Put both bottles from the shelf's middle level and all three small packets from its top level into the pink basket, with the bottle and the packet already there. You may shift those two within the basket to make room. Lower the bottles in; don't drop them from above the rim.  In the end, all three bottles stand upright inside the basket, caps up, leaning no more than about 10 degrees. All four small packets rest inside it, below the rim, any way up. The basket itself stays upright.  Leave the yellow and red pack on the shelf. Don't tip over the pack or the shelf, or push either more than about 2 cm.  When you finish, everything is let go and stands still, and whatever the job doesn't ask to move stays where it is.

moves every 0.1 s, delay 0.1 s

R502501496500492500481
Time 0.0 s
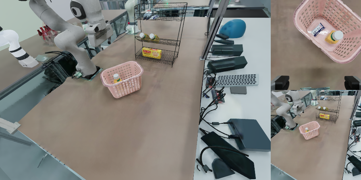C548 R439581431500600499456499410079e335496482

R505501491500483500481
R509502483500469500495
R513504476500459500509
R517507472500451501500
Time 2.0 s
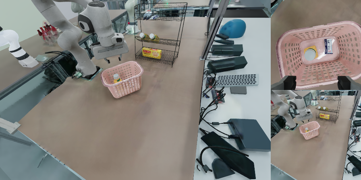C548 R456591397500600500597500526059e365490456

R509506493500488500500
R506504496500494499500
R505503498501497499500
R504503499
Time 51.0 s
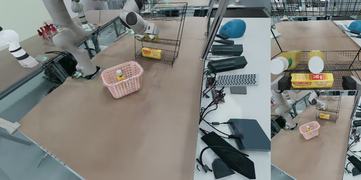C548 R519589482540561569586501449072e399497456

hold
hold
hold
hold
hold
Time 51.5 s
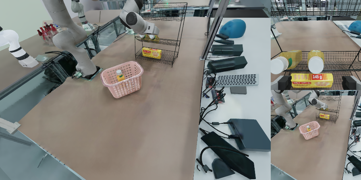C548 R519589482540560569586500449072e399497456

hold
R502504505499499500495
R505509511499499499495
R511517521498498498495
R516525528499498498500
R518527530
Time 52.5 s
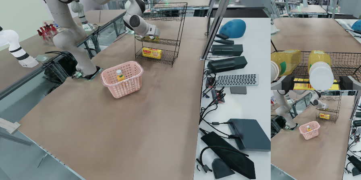C548 R523599494540562567587497451064e407501454

R511506506
R508502503
R507501502
R505500502
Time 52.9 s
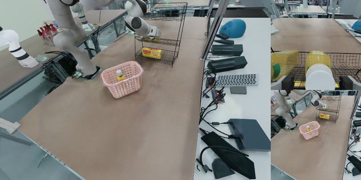C548 R525600495540562568587497451064e410503453

R505501502
R504501501
R503502501
R502501500
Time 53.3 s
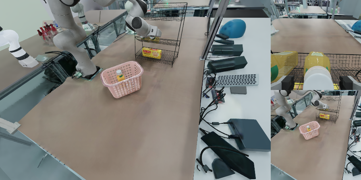C548 R526600495540561568587497451064e411504452

hold
hold
R499499498
R499499498
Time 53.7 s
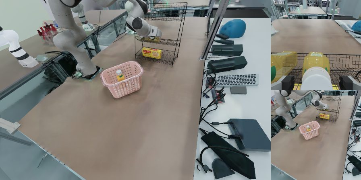C548 R526600495540561569587498451064e411504452

R498499498
R498500499
R498500500
R498500500
R498500500
R498500500499499500491
R498500500499499500491
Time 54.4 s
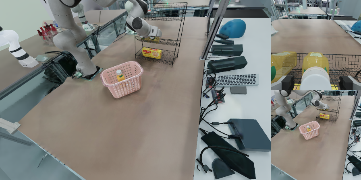C548 R526600495541560569587497451055e411504452

R498500500499499500483
R498500500500500500483
R498500500500500501483
R498500500500500501483
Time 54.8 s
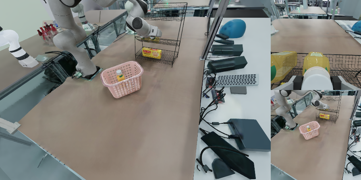C548 R526600495540561569587497451037e411504452

R498500500500500501491
R498500500500500501491
R498500500500500501491
hold
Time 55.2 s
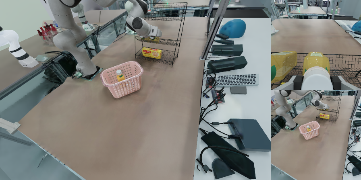C548 R526600495540561569587497451037e411504452

hold
hold
hold
hold
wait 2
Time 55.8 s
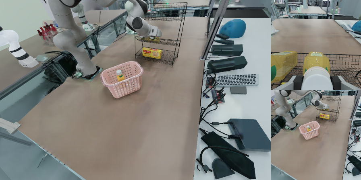C548 R526600495540561569587497451037e411504452

R499490499
R499480499
R496463493
R494448486
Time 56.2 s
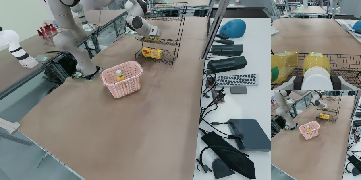C548 R525598495538562569588499452037e408502453

R486437468
R478433453
R469435441498500498490
R462438435497499498490
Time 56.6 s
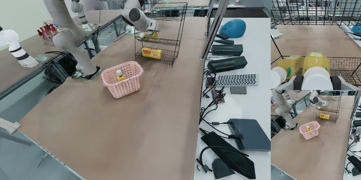C548 R520583484538561569588499453037e397496458

R453450433492495498490
R446460433487490498490
R438476434481484498490
R433487435477479497490
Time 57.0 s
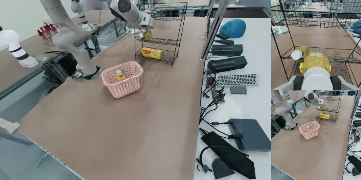C548 R503573463530570565592497460037e384491466

R432494436474476497490
R432497437473474497490
R433497437473473496490
R434497437473473496490
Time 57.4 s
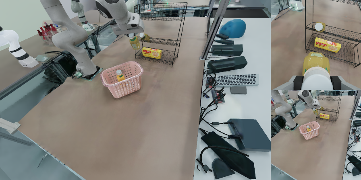C548 R480575442514586549598494484037e375490473

R434496436473472496490
R434496435473472496490e471502526
R438496439474472497490e471503524
R443496441475473496490
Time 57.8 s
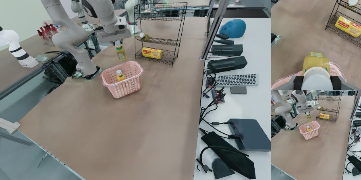C548 R459577424502596529600495507037e369490480

R455497451478476495490
R464497458480478495490
R476495468484482495490
R485494474487484495490
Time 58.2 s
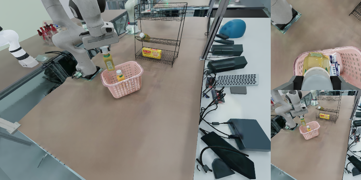C548 R440579408496600508596501529037e362491486

R496492483491488495490
R504491488494491495490
R509490492496493495490
R512490493497494495490
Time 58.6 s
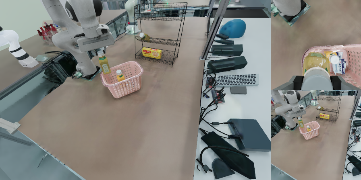C548 R436579405496600503594503534037e361492489

R512490492497495495490
R512490492497495495490
R511491494498496496490
R509492496499497497490
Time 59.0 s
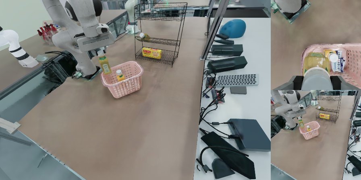C548 R437578404498600500593501537037e360492489

R507494498
R505497500
R503500501
R502502502
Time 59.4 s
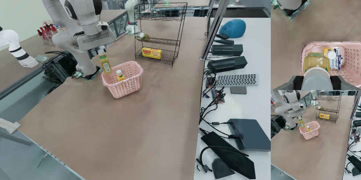C548 R439576403500600499592501539037e360492489

R502502502
R502502502
R501502501
R501502501
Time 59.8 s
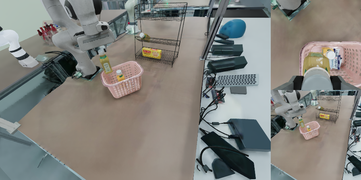C548 R439577403500600499592500538037e360492489

hold
hold
hold
hold
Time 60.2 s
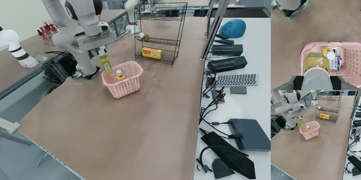C548 R439577404500600500592500538037e361492488

hold
R500510500500499500507
R500520500501498500500
R500541500501495500500
R499559500502494500500
R498573501501494500500
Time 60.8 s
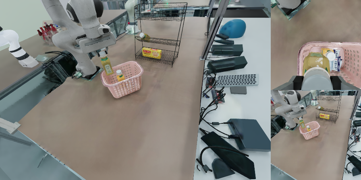C548 R440582403501600501591499541037e362491485

R498580501501495500500
R499580502501497500500
R500577503
R500564503
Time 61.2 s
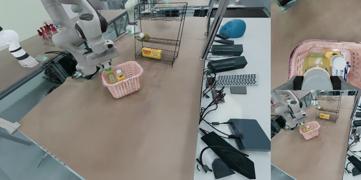C548 R439606403501600502590498544037e370489473

R500552502
R500538500
R499528499
R498522499
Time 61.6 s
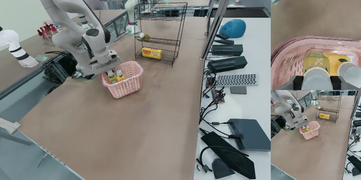C548 R440620404502600504589496545037e377490462

R497520499497500502500
R497514500497500502500
R497509500
R497505501
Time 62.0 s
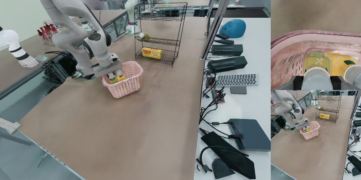C548 R440624404501600504589497545037e380491458

R497502500
R497502500
R497502500
R497502500
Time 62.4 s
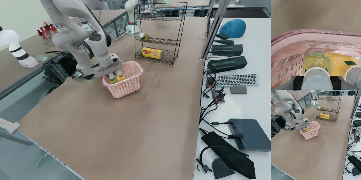C548 R440625403501600503589498545037e380491457

R497502501
R497502501
R497501501
R496501501
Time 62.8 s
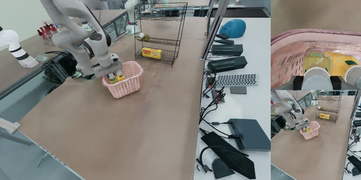C548 R440625403500600502589499545037e380491457

R497501501
R497501501
R497501501
R497501501501500500514
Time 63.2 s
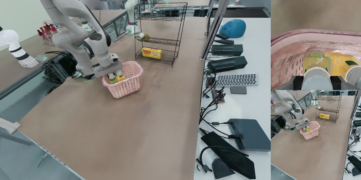C548 R440625404500600501589499545037e380491457

R497501501501500500509
R498501501501500500506
hold
hold
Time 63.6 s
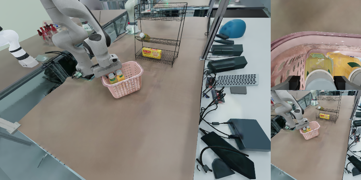C548 R439625404500600502589499545047e380491457

R502499500
R502499500
R502499500
R502499500
R502499500
R502489500
R502478500
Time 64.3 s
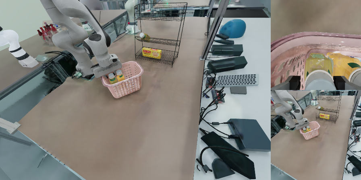C548 R439625404500600502589499545046e379491459

R503458502
R504440504501501500500
R513435519506506500500
R520437532510511500500
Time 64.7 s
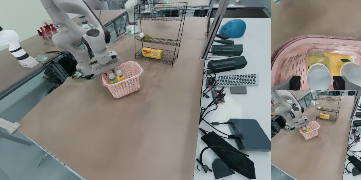C548 R440616404500600504590498544046e376490464

R532448554518518500500
R542460569524525501500
R549467580528529502500
R554471583531531503500
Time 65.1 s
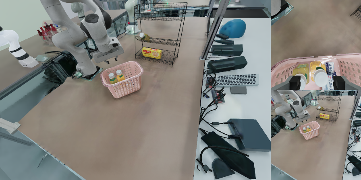C548 R451600422506597525596488523046e369489475

R555472584532532503500
R556472583533532504500
R555472583533532504500
R556473583533531505500
